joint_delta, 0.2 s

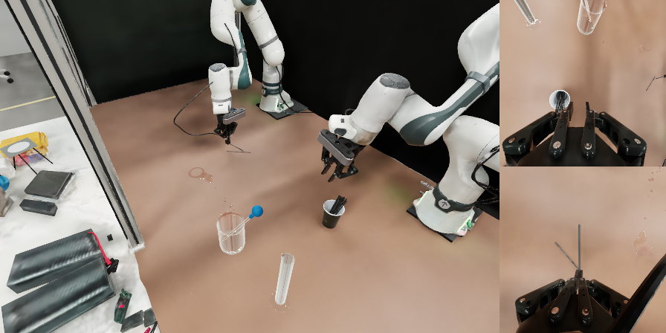R joints -34 30 57 -135 -37 149 -50, 453 -271 65, 0 13 -99, 98 18 3, 3. L joints -5 -24 -33 -155 -32 146 -13, 359 266 208, 15 -22 -96, 0 -97 22, 30. Camera 924 659 789, -41 -64 -65, -84 54 0

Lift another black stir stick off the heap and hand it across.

R470486558486547507497497 L475520523528454492530499
